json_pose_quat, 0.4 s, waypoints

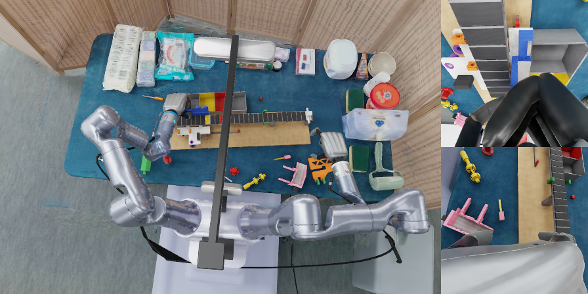R 312 -329 166, 14 54 -83, 96 13 24, 69, tips -16 86 133, -23 146 134, -28 81 85, -45 82 78, -63 85 73. L 428 160 117, 5 -51 -86, 99 11 0, 7, tips -6 95 112, 14 110 142, 16 84 79, 34 89 74, 51 87 66. Camera -70 -10 1304, 29 3 -96, 9 -100 0
{"right": {"position": [0.312, -0.329, 0.166], "rotation": [0.125, -0.606, -0.740, -0.264], "gripper": 0.069, "thumb": [-0.016, 0.086, 0.133], "index": [-0.023, 0.146, 0.134], "middle": [-0.028, 0.081, 0.085], "ring": [-0.045, 0.082, 0.078], "little": [-0.063, 0.085, 0.073]}, "left": {"position": [0.428, 0.160, 0.117], "rotation": [0.199, 0.641, 0.719, -0.181], "gripper": 0.007, "thumb": [-0.006, 0.095, 0.112], "index": [0.014, 0.110, 0.142], "middle": [0.016, 0.084, 0.079], "ring": [0.034, 0.089, 0.074], "little": [0.051, 0.087, 0.066]}}

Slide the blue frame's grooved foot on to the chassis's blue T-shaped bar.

{"right": {"position": [0.312, -0.329, 0.167], "gripper": 0.075, "thumb": [-0.015, 0.086, 0.132], "index": [-0.023, 0.146, 0.135]}, "left": {"position": [0.427, 0.165, 0.117], "rotation": [0.198, 0.640, 0.721, -0.178], "gripper": 0.000}}
